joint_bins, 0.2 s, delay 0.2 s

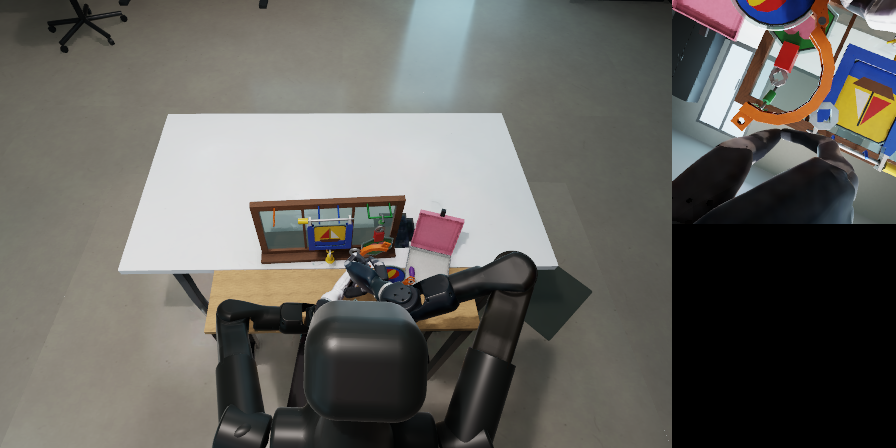R joints -107 -40 98 -39 -63 6 50, 436 -41 275, 93 -17 -34, 2 91 -41, 0, tips 0 97 165, 2 122 176, -12 97 120, -32 101 120, -51 103 118. L joints -59 27 -85 -9 -68 7 57, 451 -70 107, 5 -98 -18, 98 8 -17, 12, tips -13 114 154, -13 154 160, 5 116 106, 20 117 104, 41 119 104. Camera -81 41 1200, 56 1 -83, 3 -100 1

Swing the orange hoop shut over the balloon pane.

127 131 128 131 127 124 128 0 128 128 128 128 128 128 128 128 128 128 128 128 128 128 128 128 128 128 128 128 128 128 0 128 128 128 128 128 128 128 128 128 128 128 128 128 128 128
